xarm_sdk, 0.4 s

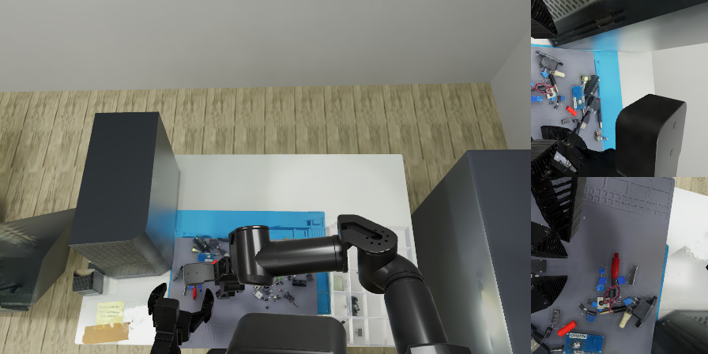R 283 157 26, -3 30 -95, 99 12 0, 20. L 275 235 107, 82 -10 -57, -14 -99 -2, 105. Camera 50 21 1263, 42 0 -91, -2 -100 -1
right.set_servo_cartesian([283.1, 157.0, 26.0, 179.9, -17.8, 96.8])
right.set_gripper_position(159)
left.set_servo_cartesian([275.5, 234.8, 107.1, -177.6, -55.5, -10.1])
left.set_gripper_position(850)

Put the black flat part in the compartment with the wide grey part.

right.set_servo_cartesian([282.2, 156.5, 17.7, 179.9, -17.8, 96.8])
right.set_gripper_position(151)
